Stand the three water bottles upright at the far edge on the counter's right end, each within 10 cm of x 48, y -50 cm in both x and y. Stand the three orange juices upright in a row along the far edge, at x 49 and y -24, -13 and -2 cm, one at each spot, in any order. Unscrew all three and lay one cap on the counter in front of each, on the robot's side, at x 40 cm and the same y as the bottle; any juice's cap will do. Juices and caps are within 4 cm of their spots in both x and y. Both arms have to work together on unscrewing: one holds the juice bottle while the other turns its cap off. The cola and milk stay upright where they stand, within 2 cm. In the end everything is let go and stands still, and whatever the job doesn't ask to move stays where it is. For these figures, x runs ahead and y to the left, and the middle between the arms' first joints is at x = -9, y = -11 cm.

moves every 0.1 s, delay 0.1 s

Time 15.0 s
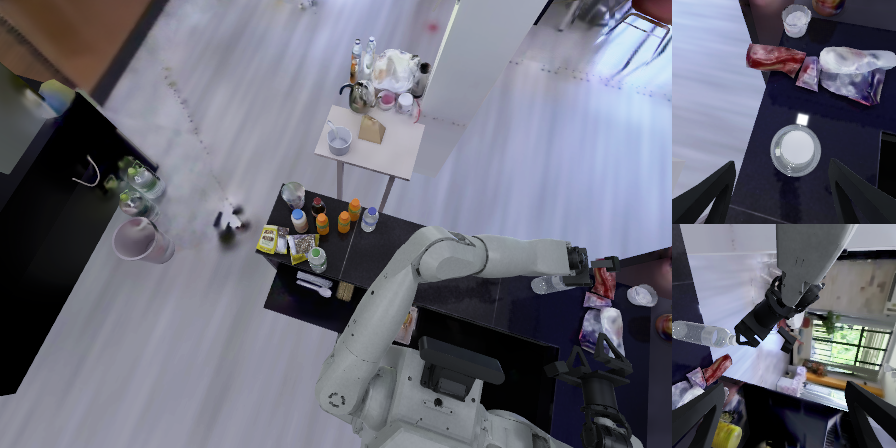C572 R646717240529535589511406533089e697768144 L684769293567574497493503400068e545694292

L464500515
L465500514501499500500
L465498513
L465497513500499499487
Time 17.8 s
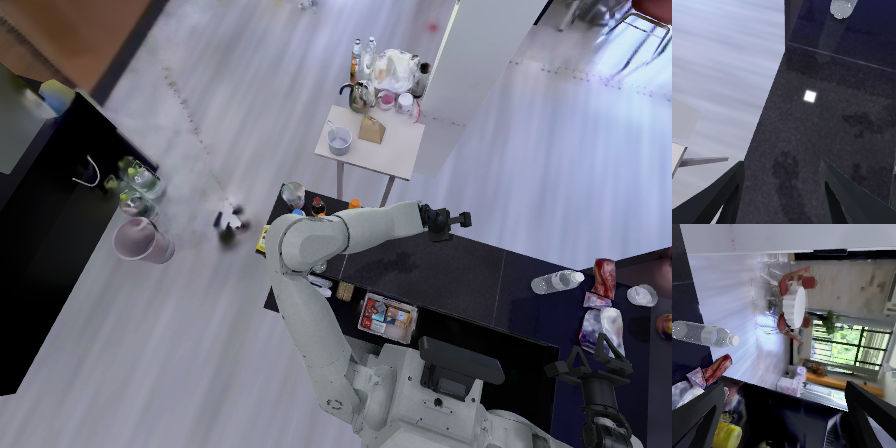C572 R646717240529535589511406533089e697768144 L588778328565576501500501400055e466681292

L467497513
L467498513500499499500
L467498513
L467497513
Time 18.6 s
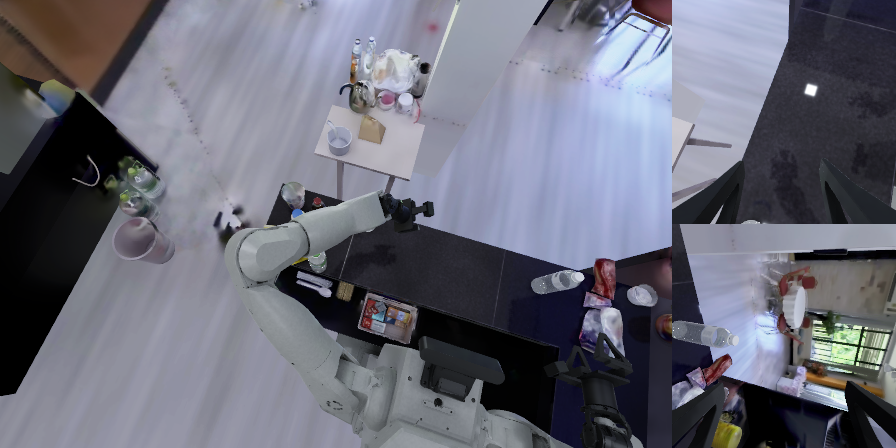C572 R646717240529535589511406533089e697768144 L560781337564577501501500400055e444688285

L467498515501498499500
L468496514
L467497513e473515487
L467497515e473517488
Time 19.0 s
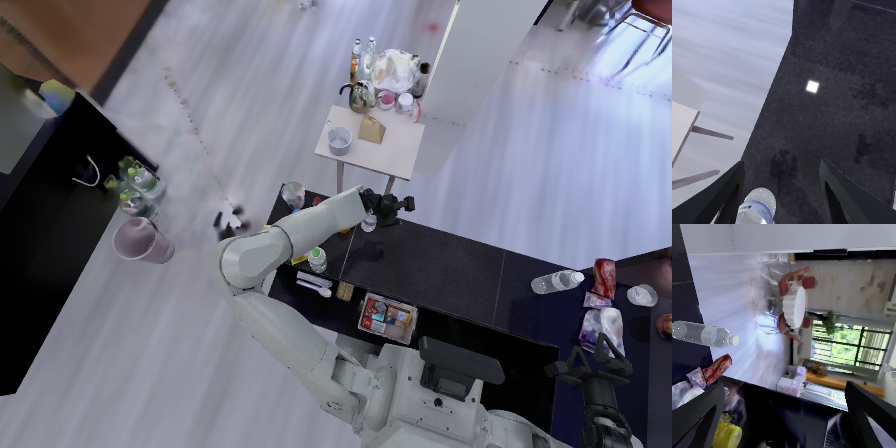C572 R646717240529535589511406533089e697768144 L547782342564577501502500400055e435692281

L468499514
L479498510500498499500
L484496508
L485496507
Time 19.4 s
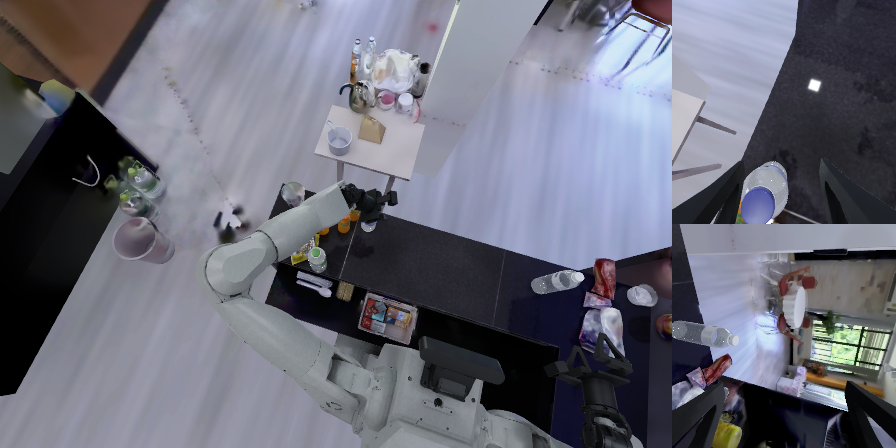C572 R646717240529535589511406533089e697768144 L537782346565576502503500400055e428696277

L484496507
L485498507
L493497504
L495496504
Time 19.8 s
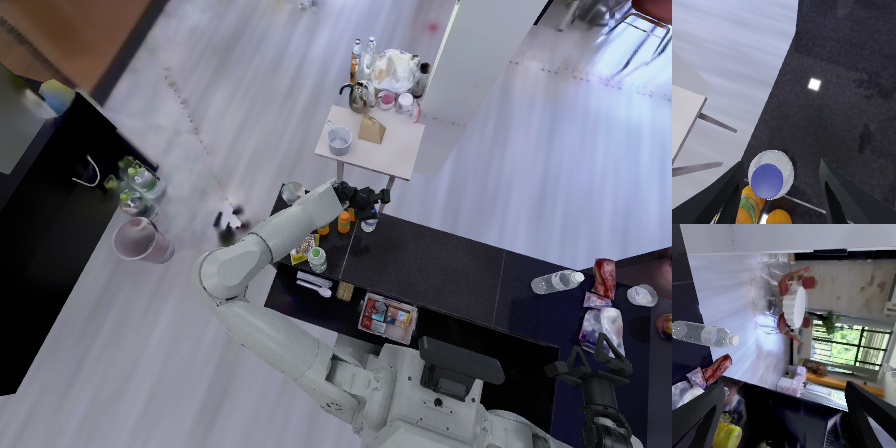C572 R646717240529535589511406533089e697768144 L531783348565576502504500400055e425698276

L494497503501499500500
L493497504e493506497
L493498504e493507497
L493499504
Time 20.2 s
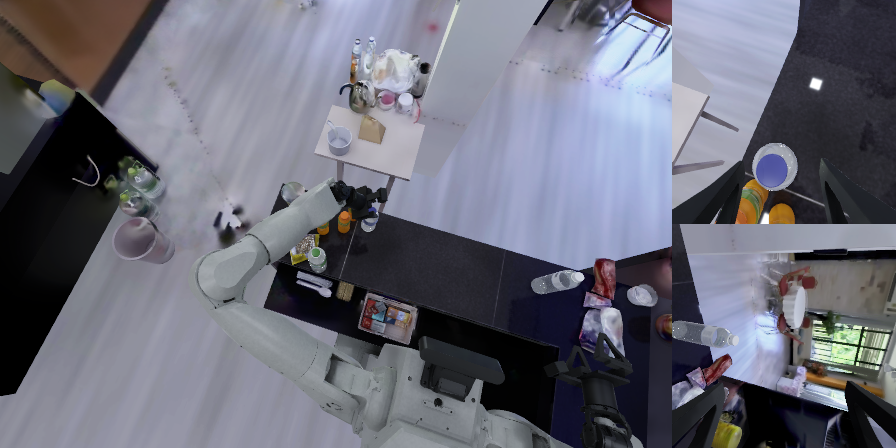C572 R646717240529535589511406533089e697768144 L529783348565576503504501400055e424699275

L493498504
L496497503
L498498502
L500498501
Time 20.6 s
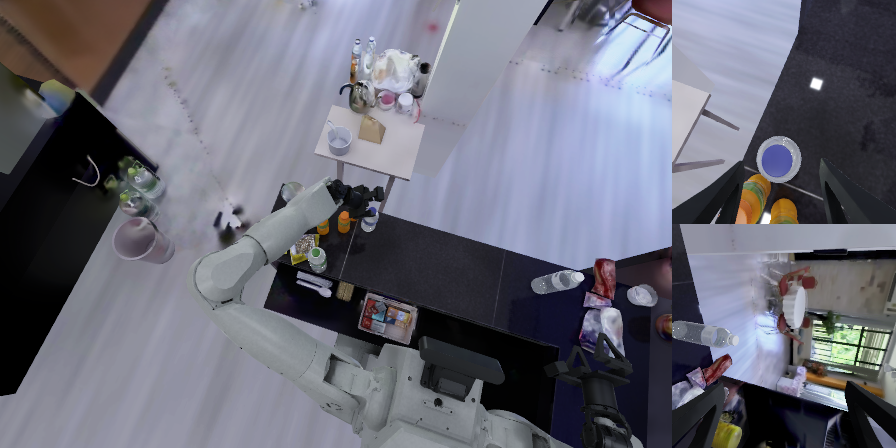C572 R646717240529535589511406533089e697768144 L527783349565576503504500400055e423700274

L500498500
L500498500
hold
hold
hold
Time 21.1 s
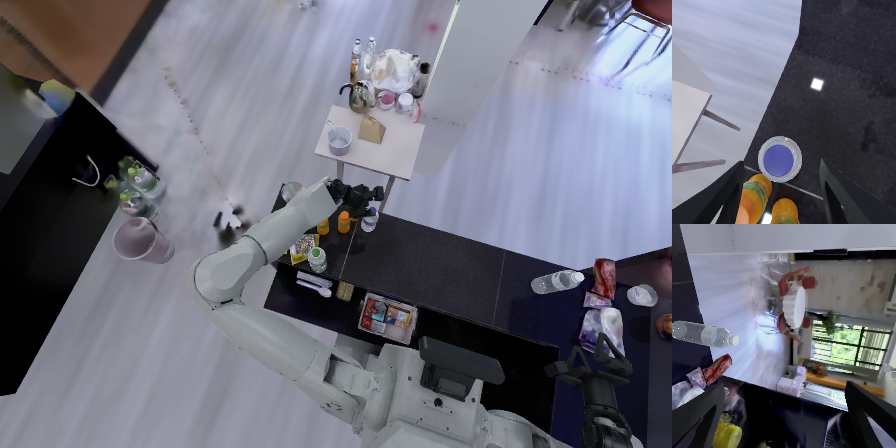C572 R646717240529535589511406533089e697768144 L527782350565576504505501400055e423700275

hold
L504509502
L508519503
L508528502
L507532500
L504521499
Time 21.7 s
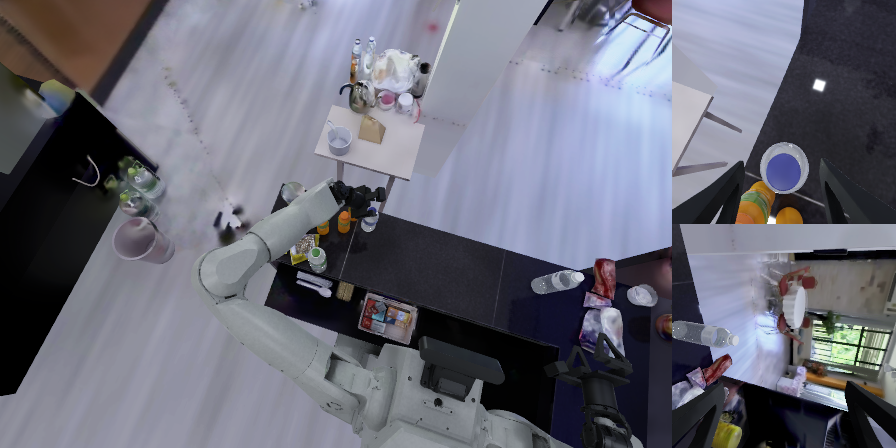C572 R646717240529535589511406533089e697768144 L529790351565576504505501400055e425702277

L502515499
L502513500
L502509501500500500460
L501506499499500501460e499506503
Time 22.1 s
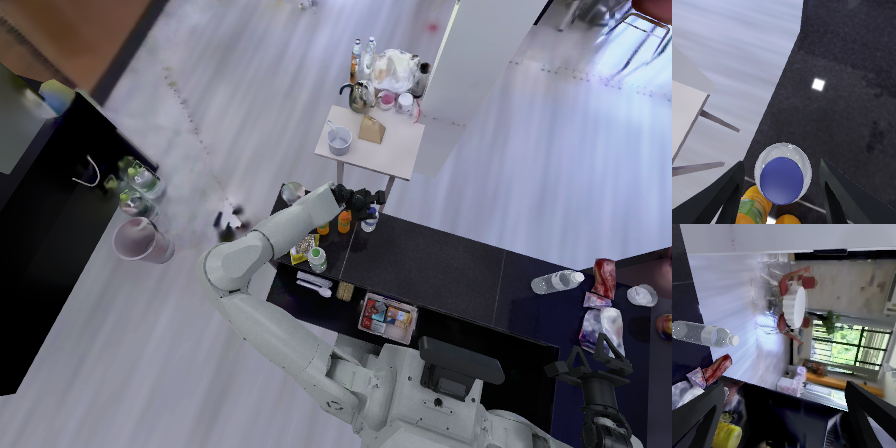C572 R646717240529535589511406533089e697768144 L530794351565576504505501400042e426703280

L501502499499500501460e499505501
L500502500500500500470
L500501500500500499470
L500501500500500500470
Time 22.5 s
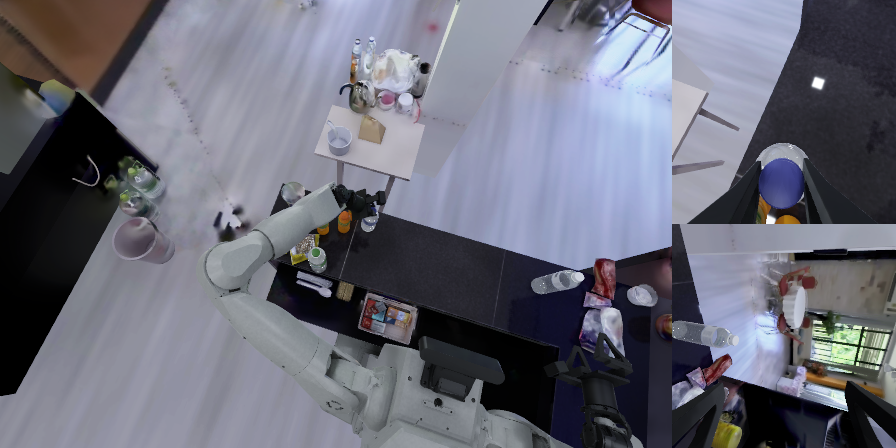C572 R646717240529535589511406533089e697768144 L530794351565576504505501400030e425704280

L501487500
L500472500
L500476500
L505480503502501498490
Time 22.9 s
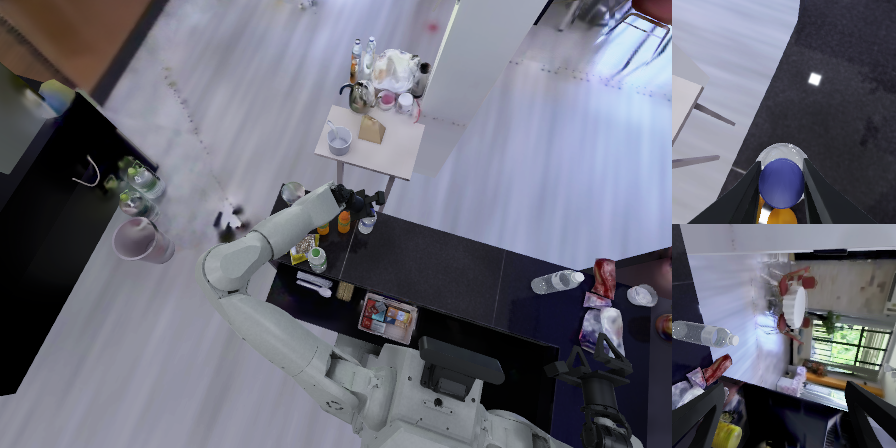C572 R646717240529535589511406533089e697768144 L528791349563578501504498400030e425703279

L505489503
L503495502
L503495501
L503494501
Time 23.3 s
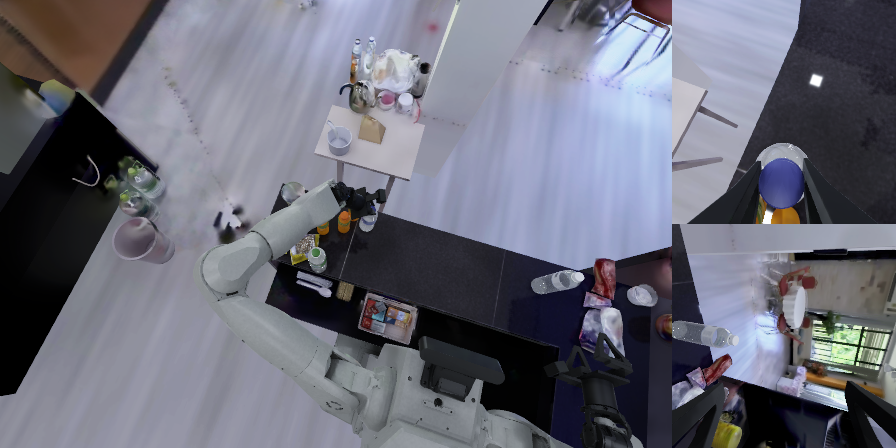C572 R646717240529535589511406533089e697768144 L529790350563578503505500400030e425703278

L503494501
L502495501
L502496501
L501498501
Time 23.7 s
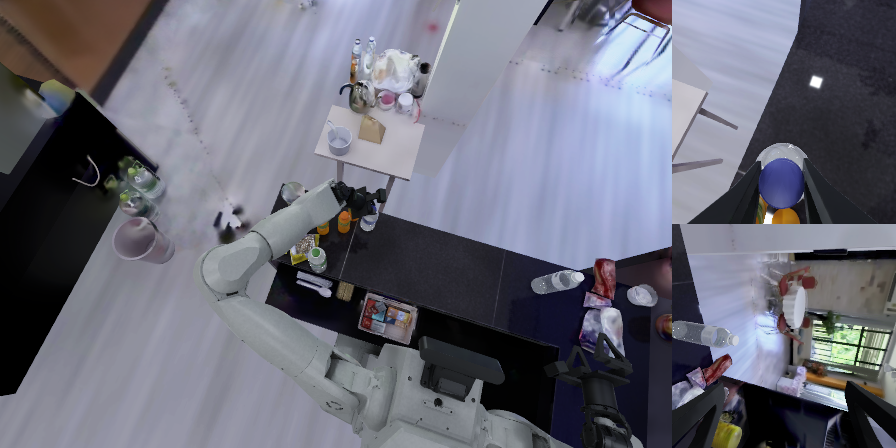C572 R646717240529535589511406533089e697768144 L529789350564577503504500400030e425703278

hold
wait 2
L511500497
L523500494
L533501490
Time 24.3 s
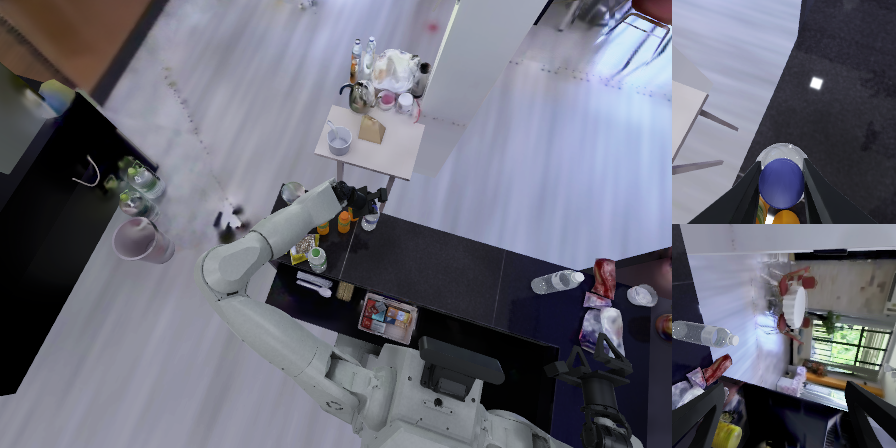C572 R646717240529535589511406533089e697768144 L533787351565576504505501400030e427702280

L534505486
L533508486e515501515
L532508487e516502516
L532507489
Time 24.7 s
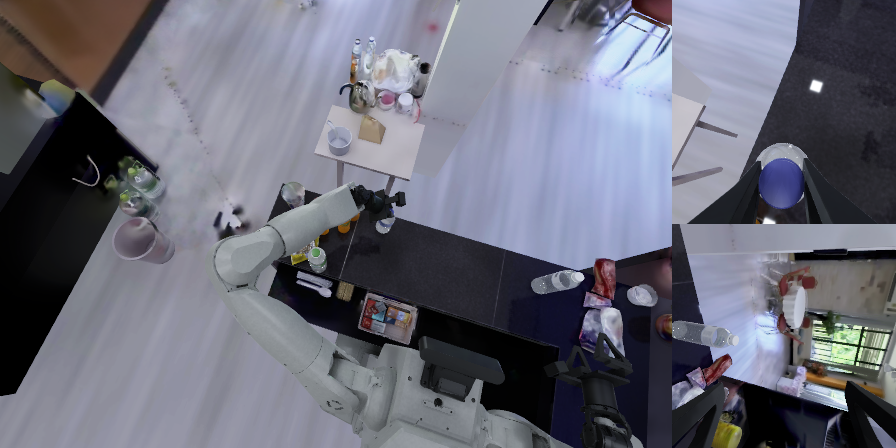C572 R646717240529535589511406533089e697768144 L548787346565576503504501400030e434700285

L532508489499501501490
L534506488
L534505488
L533506488
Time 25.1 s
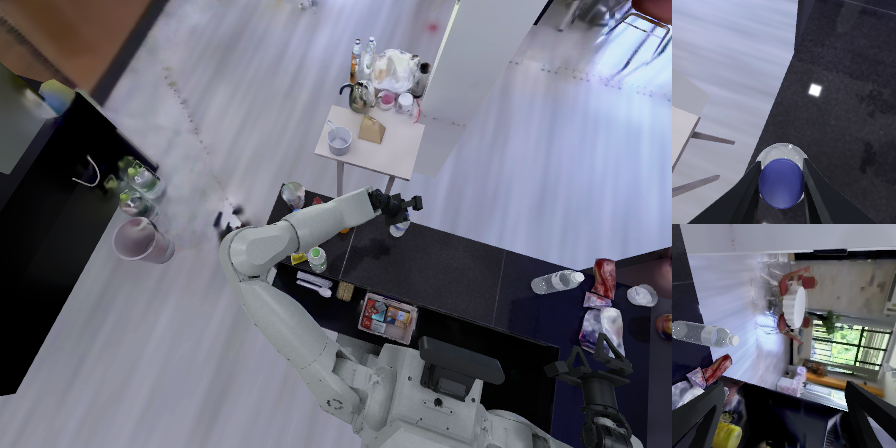C572 R646717240529535589511406533089e697768144 L561787342565576503503501400030e442698291

L533507488500501501490
L533507488
L534506488499502501490e534489512
L534506488e536488511
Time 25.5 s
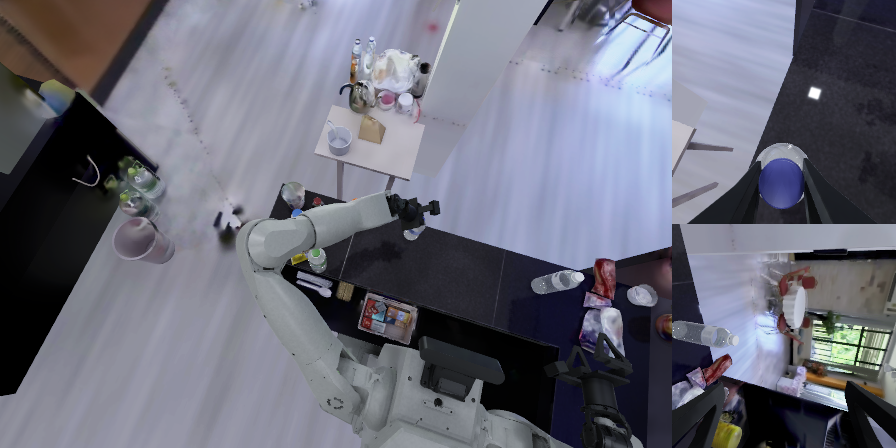C572 R646717240529535589511406533089e697768144 L575788338565576502503500400030e453696295

L535504490
L535503490
L533505490500502501490
L532507491e538489506
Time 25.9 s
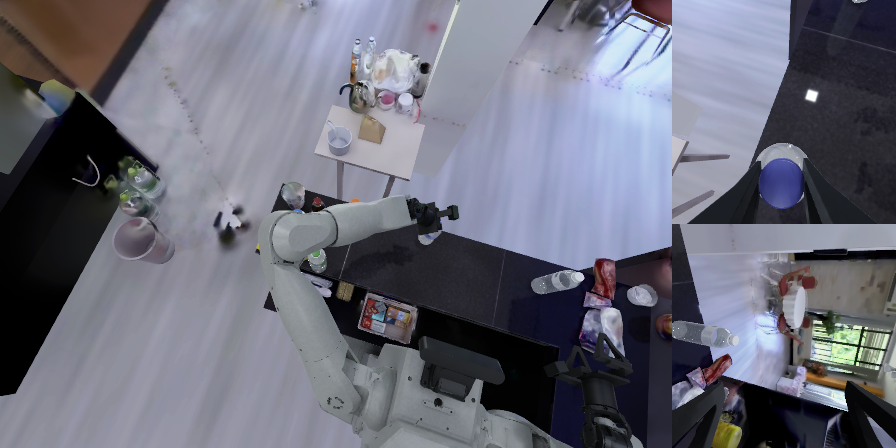C572 R646717240529535589511406533089e697768144 L589787334565576501501500400030e466692299

L533506490e541487504
L536503489
L537500490501502500490
L535502492
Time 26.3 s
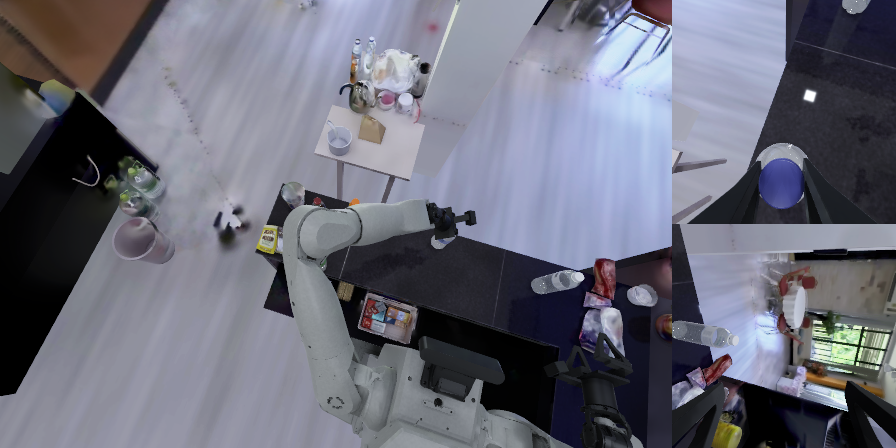C572 R646717240529535589511406533089e697768144 L603787330565576500499501400030e480688301

L532507492e540491500
L532507491e543489497
L535504489501502501490
L538499489502503500490
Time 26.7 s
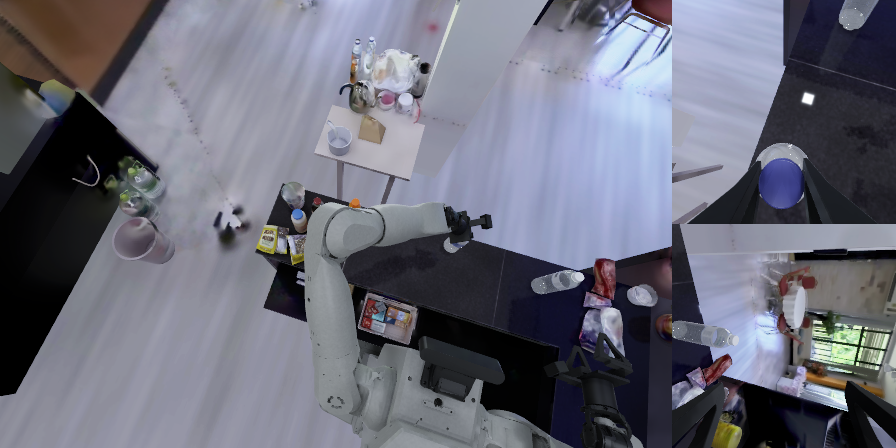C572 R646717240529535589511406533089e697768144 L616789326564577499499500400030e494686301

L536500492e538495495
L533505494e540495494
L534505491
L536502488
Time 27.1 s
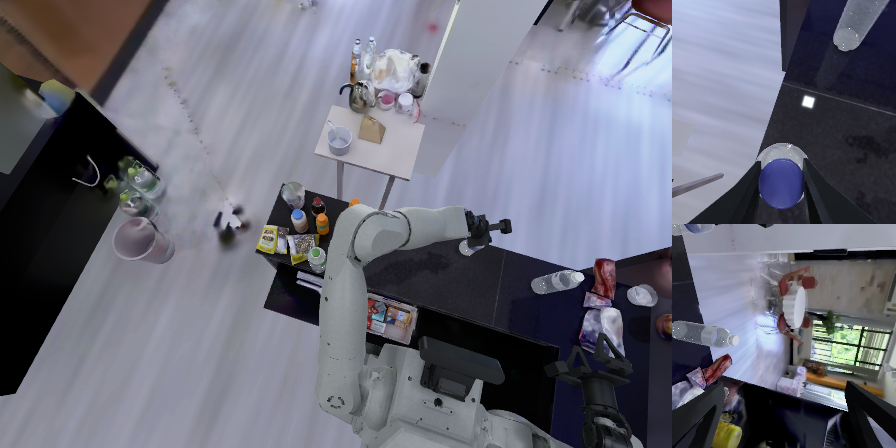C572 R646717240529535589511406533089e697768144 L630788323565576499498501400030e508685300

L535502491500501500490
L532505493e533504496
L532506493e533505495
L534504491500502501490
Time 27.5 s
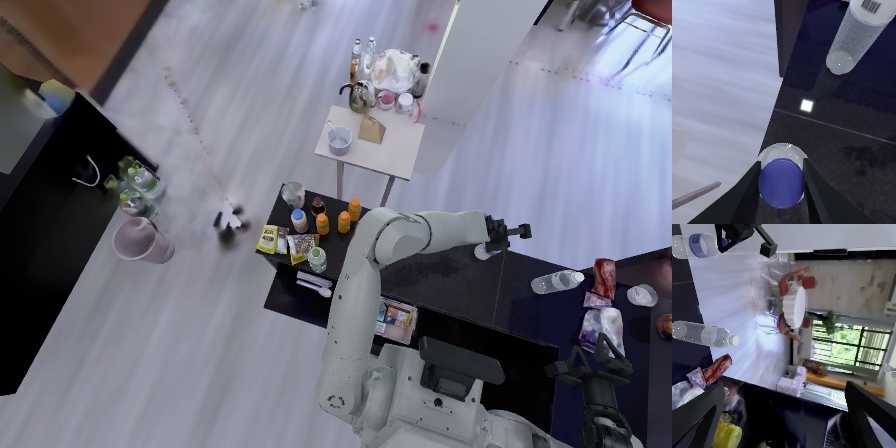C572 R646717240529535589511406533089e697768144 L643788319565576499497501400030e520687298

L535503490
L534504492
L532505493
L534505491
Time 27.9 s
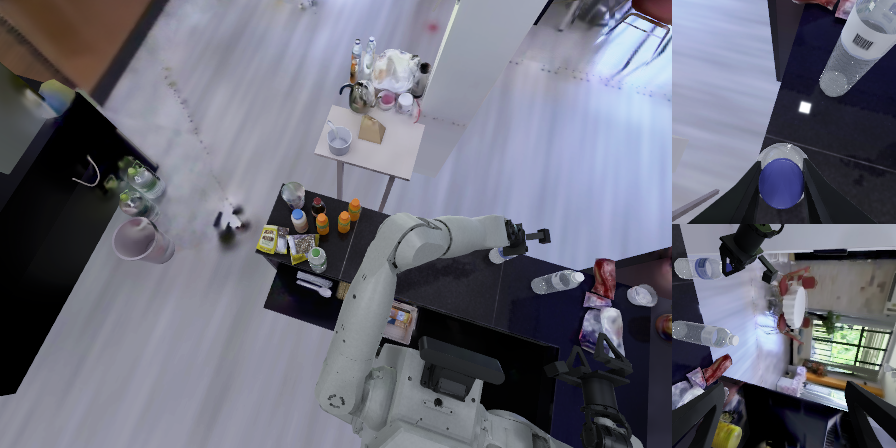C572 R646717240529535589511406533089e697768144 L657788315565576497495500400030e531690297

L534504491501501500490e523520502
L534504491e522522503
L533504492
L529508496
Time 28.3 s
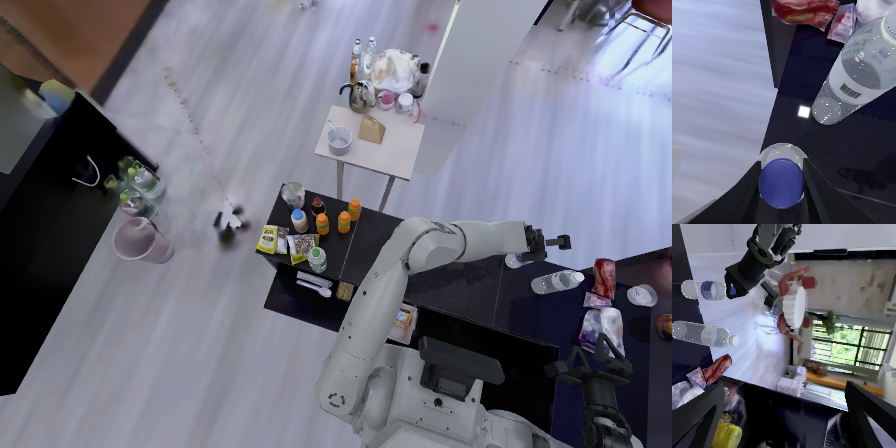C572 R646717240529535589511406533089e697768144 L671788311565576497494501400030e541696296

L528506495
L519503495
L514506497e509515502
L510510500e508515503
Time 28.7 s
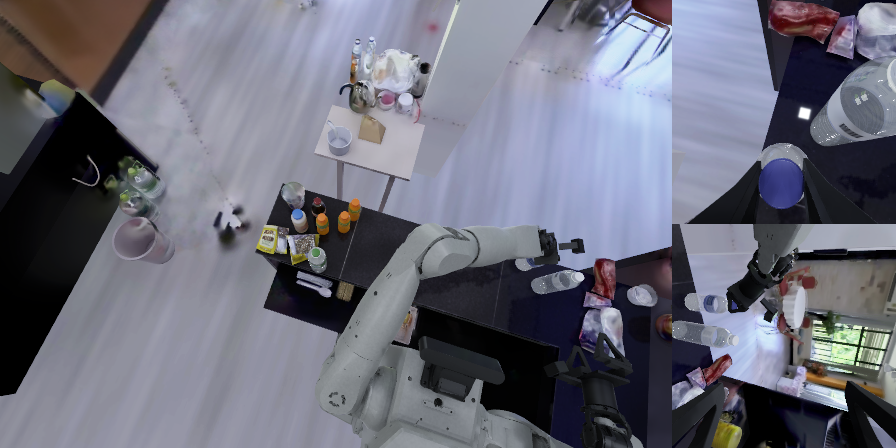C572 R646717240529535589511406533089e697768144 L680788308565576496494500400030e548700294

L510509503
L505513502
L503511500
L502509501
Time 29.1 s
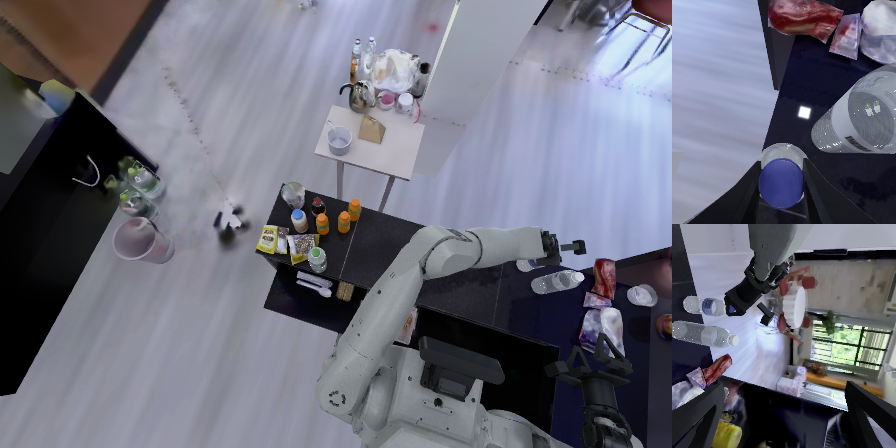C572 R646717240529535589511406533089e697768144 L683792308565576497494501400030e551703294

L501508503
L500508504
L500508503
L499508502
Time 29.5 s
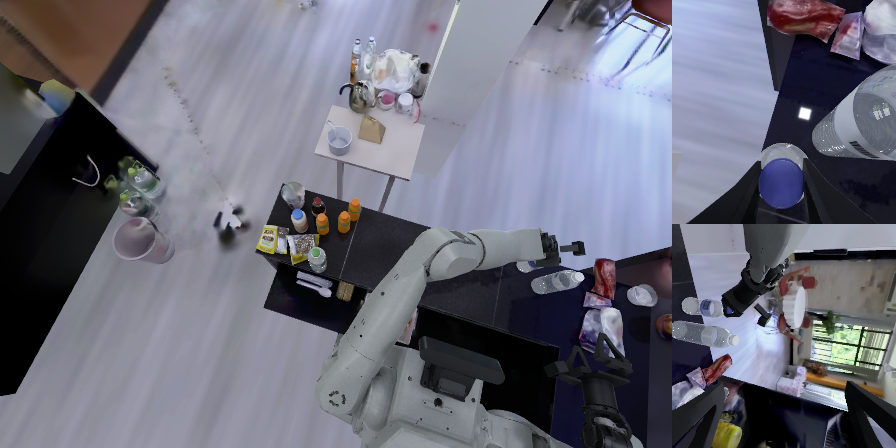C572 R646717240529535589511406533089e697768144 L684794308566575497495501400030e553704293

L498508502500501501533
L497507501500501501533
L496506501500500501529
L496506502500500502509
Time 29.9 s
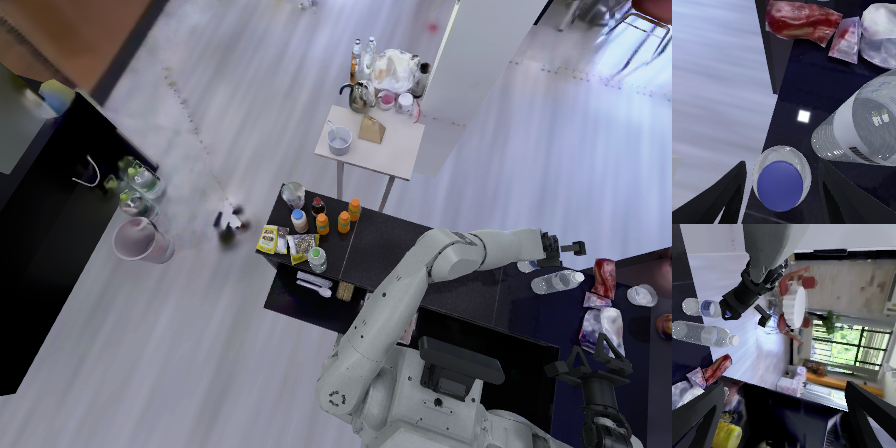C572 R646717240529535589511406533089e697768144 L685794308566575496494501400060e553704292

L496506502
L496507502
L496506502
L497504501
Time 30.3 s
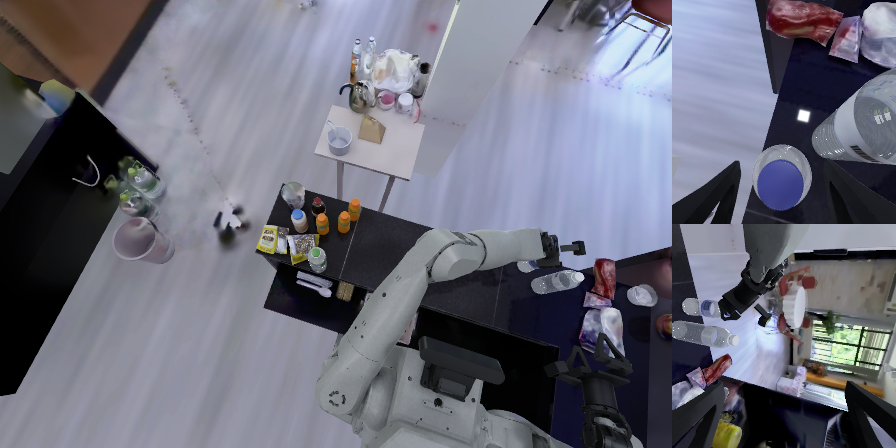C572 R646717240529535589511406533089e697768144 L684794308566575496494501400061e553703292

L499502501
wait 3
L499488499
L499476500
L490470501e479488507
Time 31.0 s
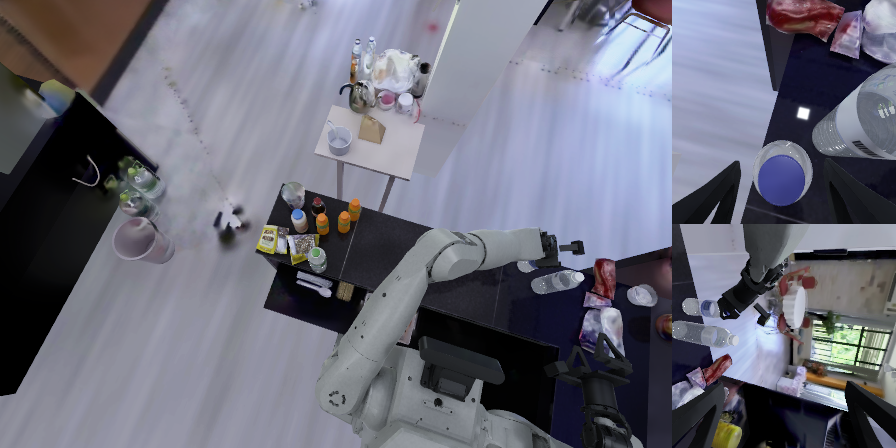C572 R646717240529535589511406533089e697768144 L683794308564577496493500400061e551702293

L480467503e469484511
L467477507
L460489511
L461491505
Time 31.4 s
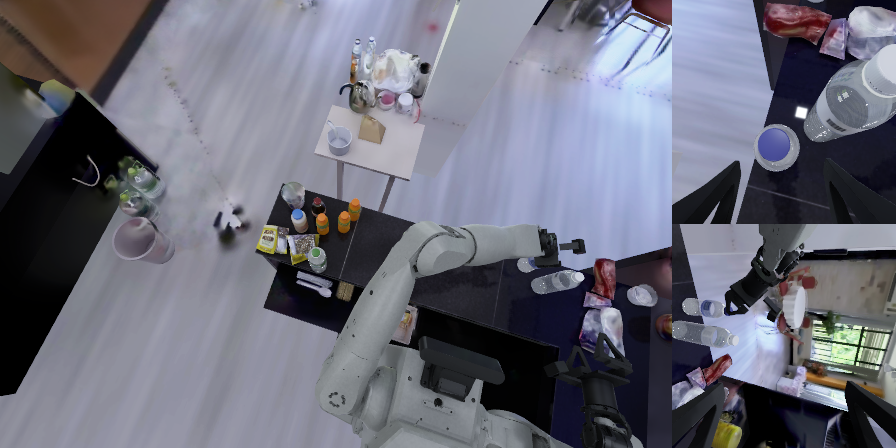C572 R646717240529535589511406533089e697768144 L673785308564576495493500400061e541696295

L463492502
L462492502
L462492504501498499500
L462492505
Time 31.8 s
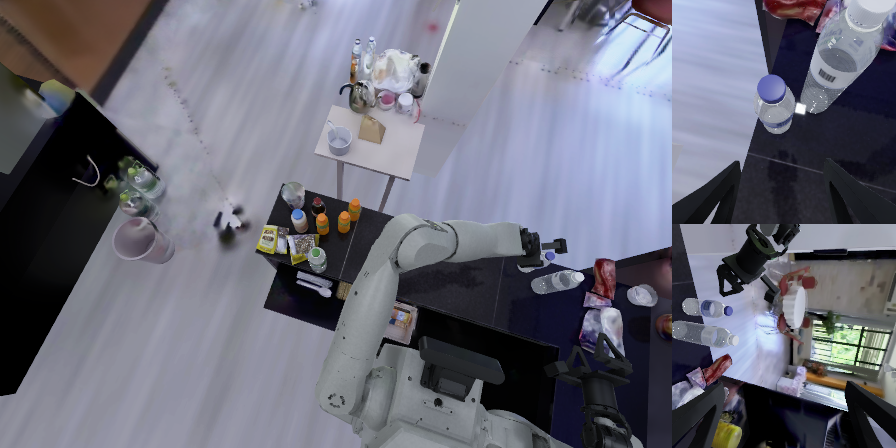C572 R646717240529535589511406533089e697768144 L659783307564576496494500400061e529690297

L463492503
L463492503500499499495
L462492503500499499495
L462492503e468483494
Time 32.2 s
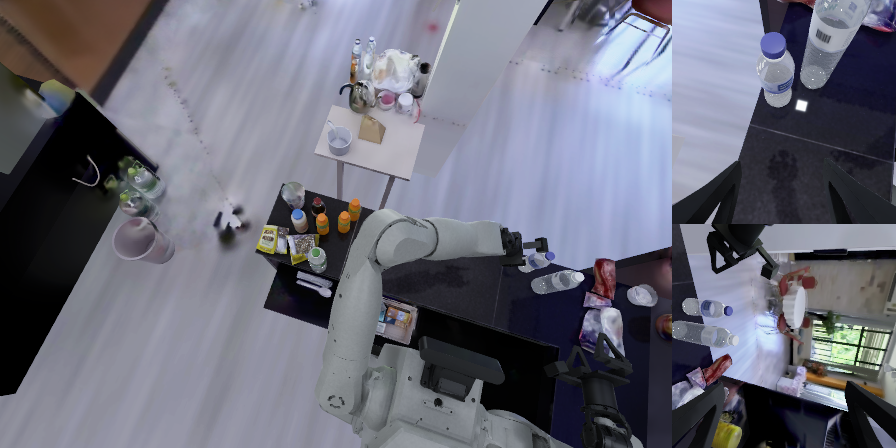C572 R646717240529535589511406533089e697768144 L644782307564576496494500400056e517684297

L463492503e469483493
L464491502501499499500
L464491500
L463491501
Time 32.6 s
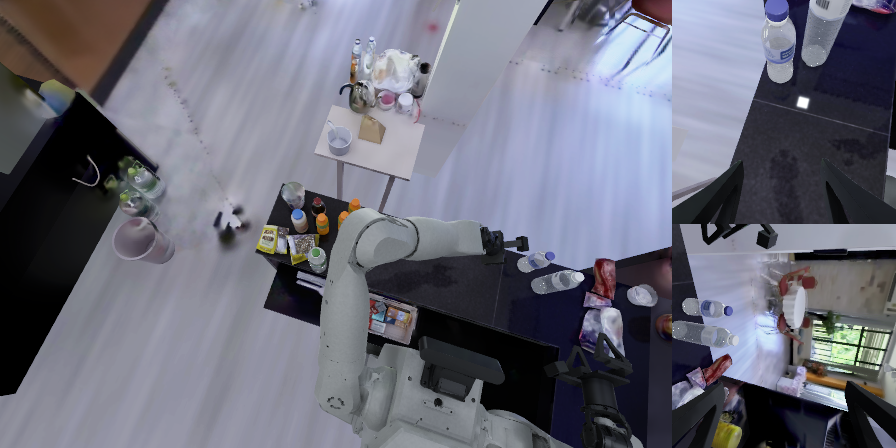C572 R646717240529535589511406533089e697768144 L630781308565576497495501400056e504680296

L462493503500498499500
L464492501
L464492501
L463492502
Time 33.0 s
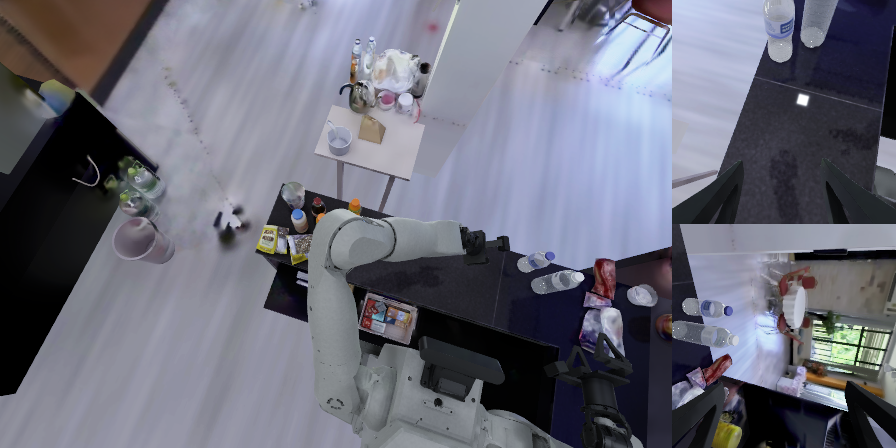C572 R646717240529535589511406533089e697768144 L614780308564576498496500400056e491677294

L463491502
L464491500500499499500
L465491500
L464492500
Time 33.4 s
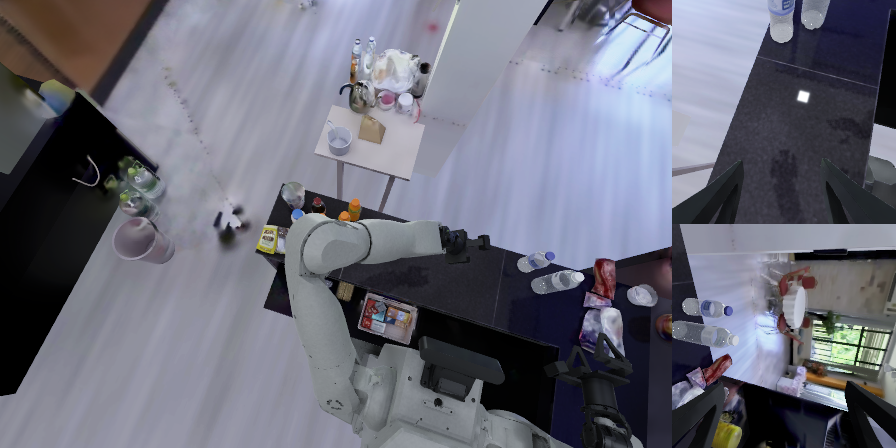C572 R646717240529535589511406533089e697768144 L600779309564577498497500400056e477676290

L464493501e456505490
L464492501501498499500e455507489
L463493501
L463493500
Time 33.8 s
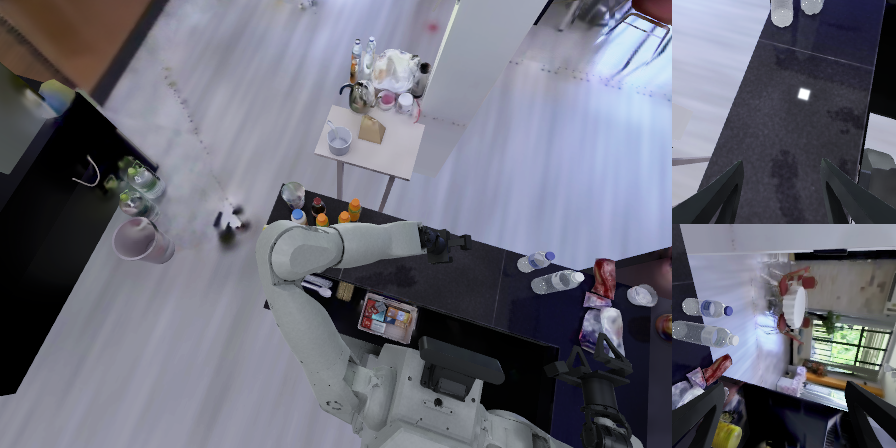C572 R646717240529535589511406533089e697768144 L585778309564577500498501400056e462677286

L464491500
L465491500
L464491501e455514481
L465492501500499498500e454518481
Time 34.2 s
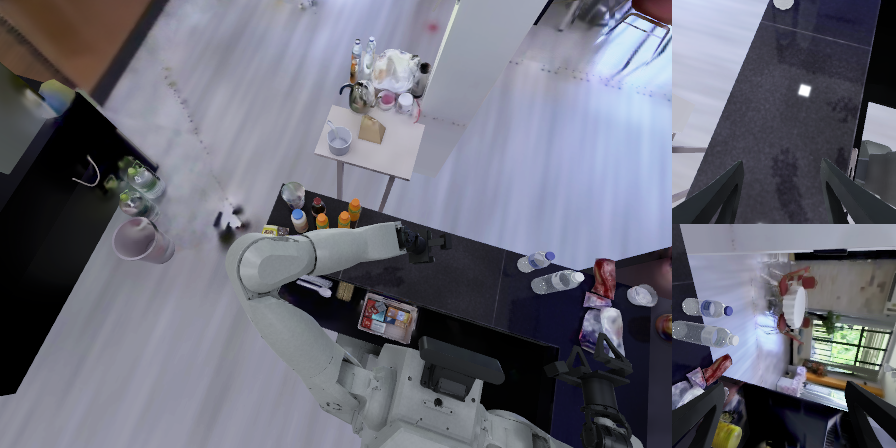C572 R646717240529535589511406533089e697768144 L570776309564577500498501400056e446680279

L465492501
L464493501
L465490500501499499500
L466490500
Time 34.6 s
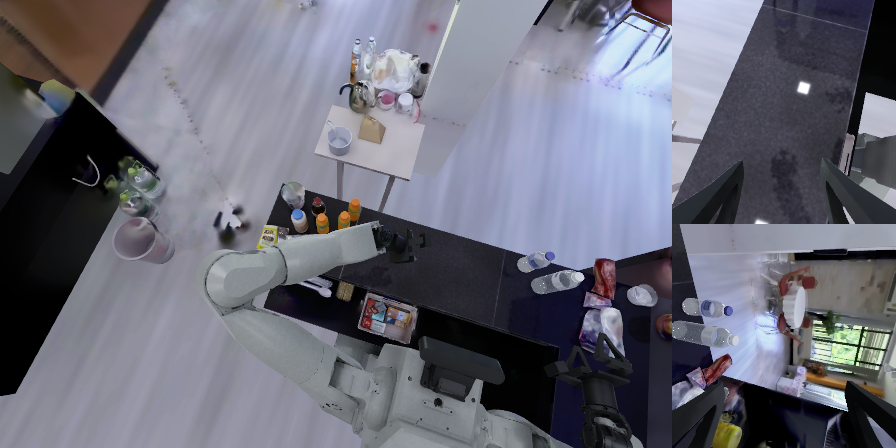C572 R646717240529535589511406533089e697768144 L555776309564577500500500400056e430686271

L466490500e458526472
L466490501e459530472
L468491501501498497500
L480492501
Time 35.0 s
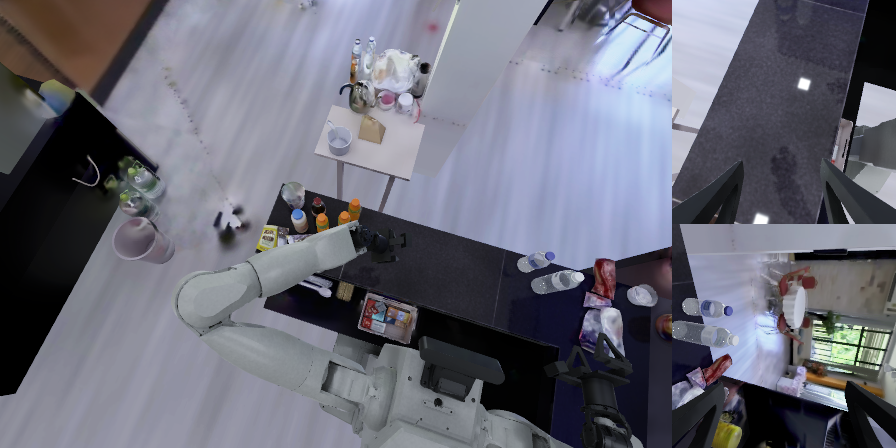C572 R646717240529535589511406533089e697768144 L540775309564577501501500400056e418693261

L482490500
L486492500
L482494501
L486493500
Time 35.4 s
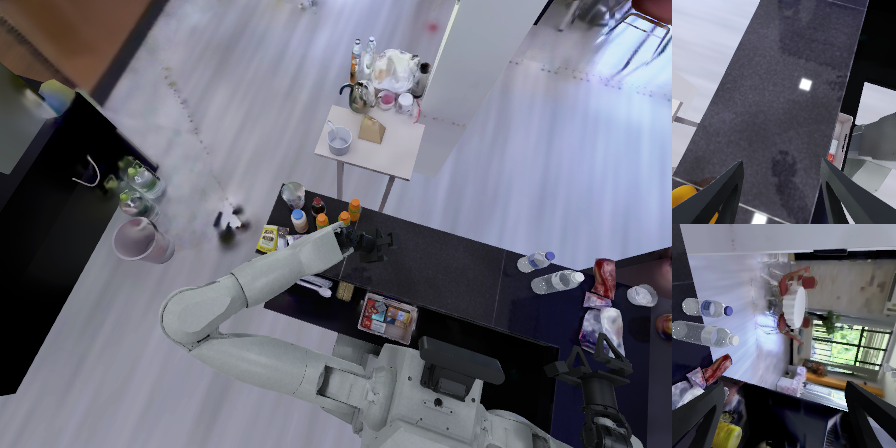C572 R646717240529535589511406533089e697768144 L533774309564577501501500400056e410698253

L482493501
L486492501e489510485
L482492502e489508481
L486494501
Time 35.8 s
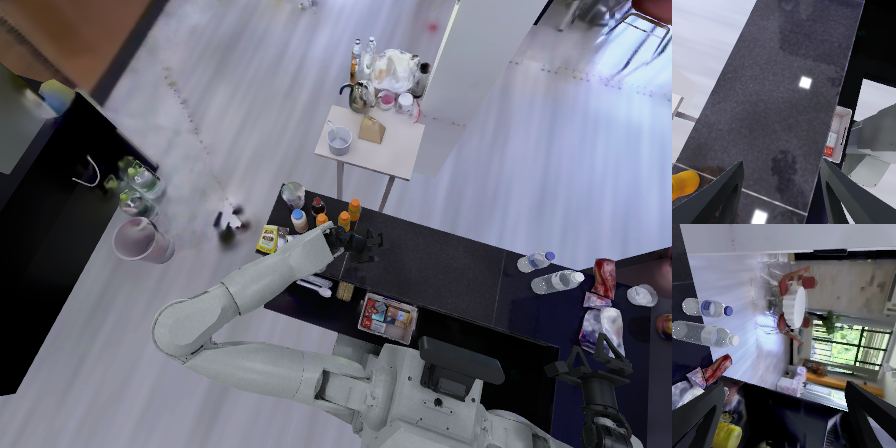C572 R646717240529535589511406533089e697768144 L526773308564577501501500400056e407700247

L481494502501499499500
L486492502
L477493502
L471491502
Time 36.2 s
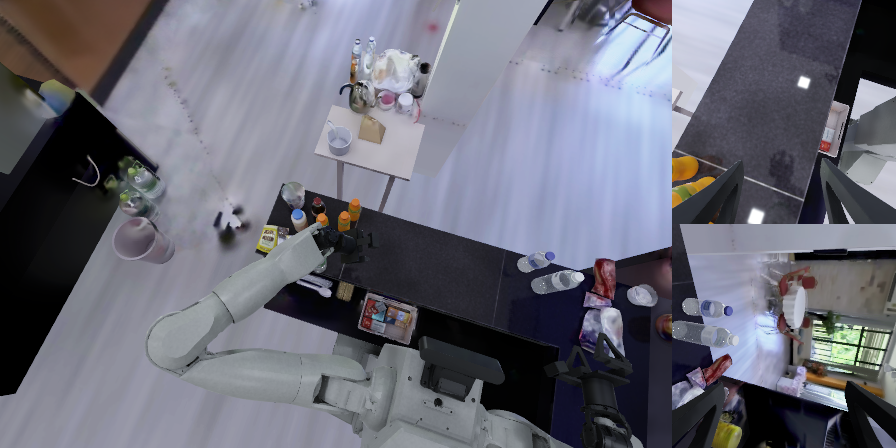C572 R646717240529535589511406533089e697768144 L519773308565576500501499400056e405699239

L463492503
L464489505503499500500
L464490503
L463492502e500493470
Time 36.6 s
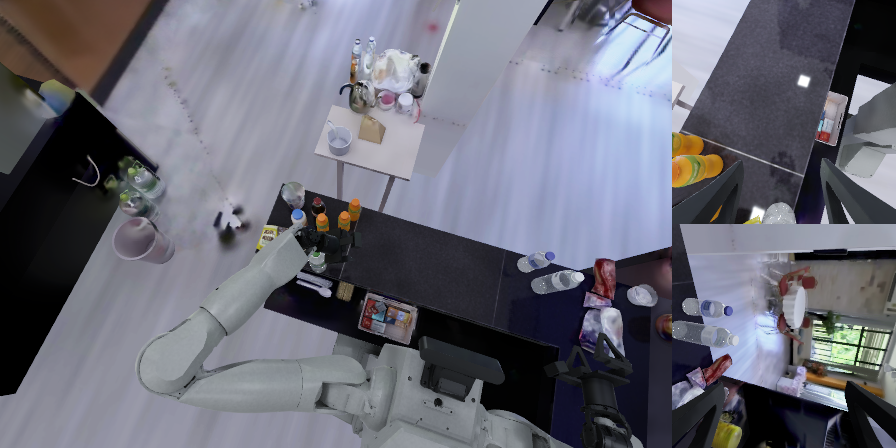C572 R646717240529535589511406533089e697768144 L504772308565576501502499400056e404695228

L464492503e500495473
L465491504502499500500
L466492503
L478494502
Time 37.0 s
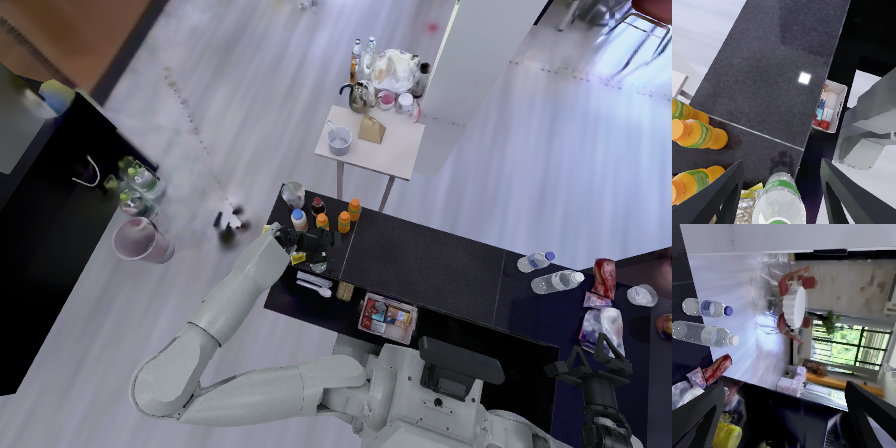C572 R646717240529535589511406533089e697768144 L490770308565576501503499400056e405692219

L482495502
L482496501
L481497500
L484495502
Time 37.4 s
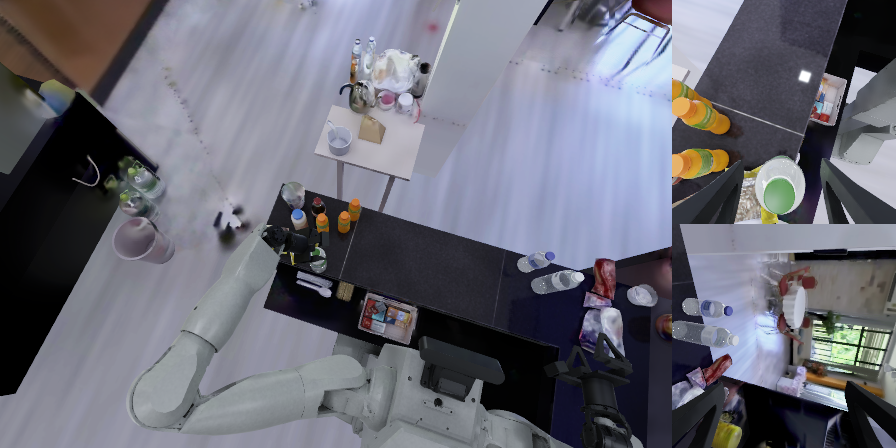C572 R646717240529535589511406533089e697768144 L482770309565576502504499400056e405691214

L492497501
L494497501
L493498501500499500500
L492498501
